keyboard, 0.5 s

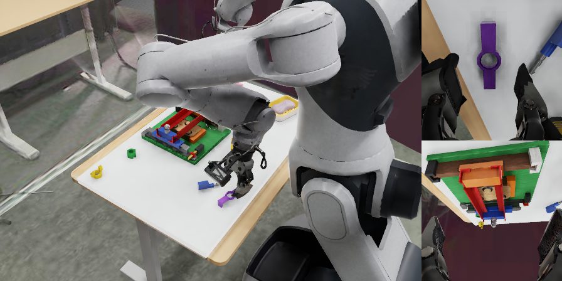R 18 718 1194, -25 93 -28, 73 -1 -68, 108. L 64 838 794, -20 97 -17, -66 0 75, 56. Camera 883, 0 64 77, 100 0 0

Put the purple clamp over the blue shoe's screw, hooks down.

L> a2 f15 s2 x1
